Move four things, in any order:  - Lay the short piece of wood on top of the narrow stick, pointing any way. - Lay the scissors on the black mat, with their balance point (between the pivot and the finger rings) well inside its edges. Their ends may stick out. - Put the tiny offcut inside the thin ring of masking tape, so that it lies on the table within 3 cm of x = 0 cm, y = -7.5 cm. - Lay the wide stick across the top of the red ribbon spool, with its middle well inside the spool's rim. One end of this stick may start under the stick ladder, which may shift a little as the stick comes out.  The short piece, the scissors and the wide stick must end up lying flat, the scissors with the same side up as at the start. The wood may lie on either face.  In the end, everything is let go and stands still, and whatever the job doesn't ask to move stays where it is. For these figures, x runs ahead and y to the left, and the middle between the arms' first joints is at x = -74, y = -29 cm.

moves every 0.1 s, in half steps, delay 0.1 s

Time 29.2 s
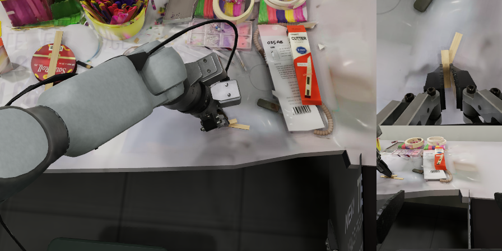C567 R574742313494530595600503506101e581713150 L523774367539592509526499403008e444653302

hold
L500500500502500500511
L500500500500500500511
L502500498500500500508
L500502500
hold
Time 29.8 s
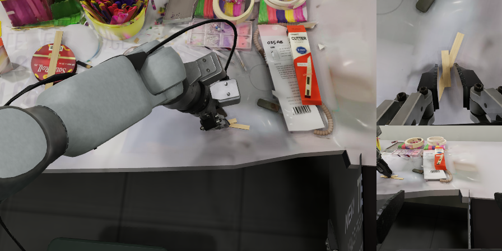C567 R574742313494530595600503506101e581713150 L523774368539591510526499403018e444653302

hold
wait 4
L500488500
L500476500
L480446504
L460424505
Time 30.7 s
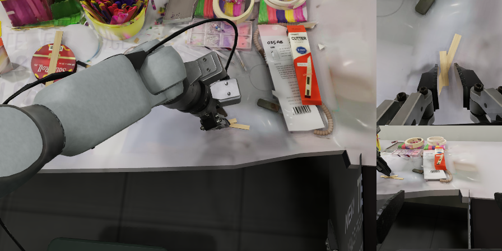C567 R574742313494530595600503506101e581713150 L522770367539591509526499403018e441649302

L461422509
L472434504
L488468497
L492492499
L496504496
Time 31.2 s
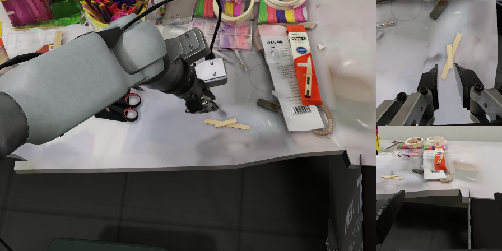C567 R574742313494530595600503506101e581713150 L516756368540591510526500404018e435640300

L496504498
L496504498
L496504498
hold
hold
hold
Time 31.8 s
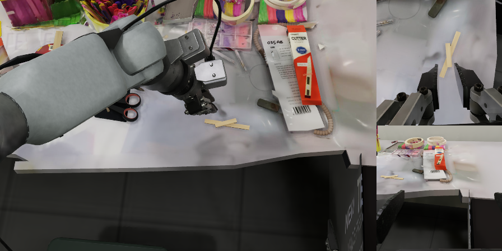C567 R574742313494530595600503506101e581713150 L515757368540591510526499403018e435640300

hold
hold
hold
hold
hold
